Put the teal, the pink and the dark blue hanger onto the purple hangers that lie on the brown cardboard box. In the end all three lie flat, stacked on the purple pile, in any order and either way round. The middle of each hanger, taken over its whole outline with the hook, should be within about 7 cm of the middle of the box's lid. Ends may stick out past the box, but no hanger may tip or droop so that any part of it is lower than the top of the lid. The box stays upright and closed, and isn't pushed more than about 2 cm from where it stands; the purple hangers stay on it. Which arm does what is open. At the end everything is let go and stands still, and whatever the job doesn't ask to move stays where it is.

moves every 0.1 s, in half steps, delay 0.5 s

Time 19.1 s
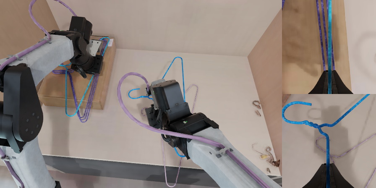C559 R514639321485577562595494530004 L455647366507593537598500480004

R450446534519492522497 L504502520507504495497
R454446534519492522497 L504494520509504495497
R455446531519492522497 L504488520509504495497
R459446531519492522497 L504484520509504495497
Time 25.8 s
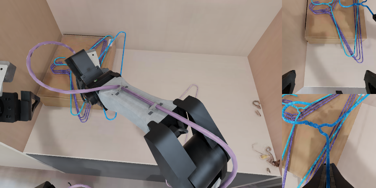C559 R459635349474569568594501535004 L422609311506576565600500490086

R435510534 L520478496506508499500
R450514522 L516480496506506499500
R465530510497504494497 L516480496506506499500
R476540505497504494497 L514482496506504499500
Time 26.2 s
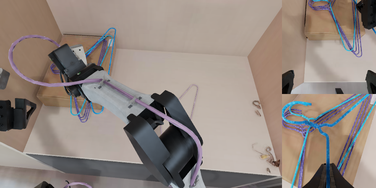C559 R448635354474568568594501535004 L421608306508576565599499489089

R477544509497504494497 L510486499
R477542509500504496497 L506494499
R485528506
R492522501
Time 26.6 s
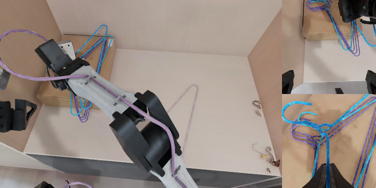C559 R438636359473568569594502535004 L422607306510575565599499487089

R496516500
R496518502
R496522502
R496530500
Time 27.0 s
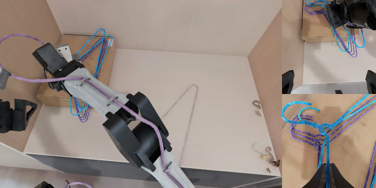C559 R434642361475569568594500535004 L423605305511574567599499485089

R496538500
R498538500
R498532498
R498524498
